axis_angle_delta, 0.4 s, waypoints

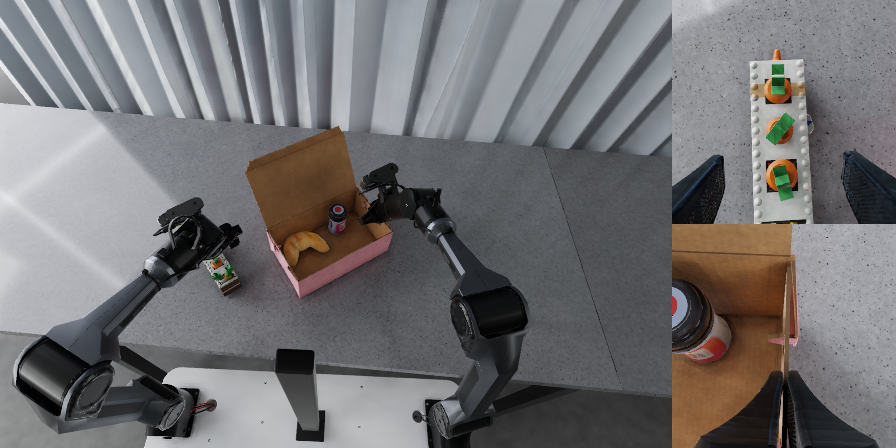R 450 -129 89, 48 33 -81, 55 -83 0, 3. L 307 245 112, 38 28 -88, 60 -80 1, 69. Camera -100 -31 834, 56 -1 -83, 3 -100 3

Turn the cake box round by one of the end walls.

right position: 2.0 1.0 0.0; rotation: 0.02 -0.03 1.00 13.7; gripper: 0.0
left position: 0.0 0.0 0.0; rotation: 0.37 0.93 0.08 0.1; gripper: 7.0
